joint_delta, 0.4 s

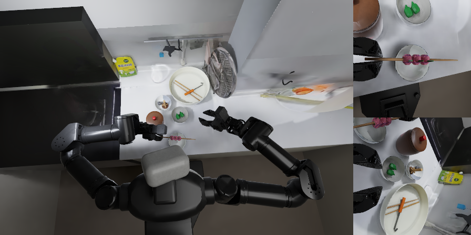R joints 103 -79 -105 -142 -84 35 9, 384 -213 212, 51 55 -66, 74 -67 1, 37. L joints 94 131 97 -138 63 70 -26, 295 38 122, -5 -40 -92, -99 15 -1, 6. Camera 77 -49 1219, 29 -1 -96, -7 -100 -1

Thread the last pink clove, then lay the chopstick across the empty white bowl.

R534585572491504424427501 L495515463499516480540494
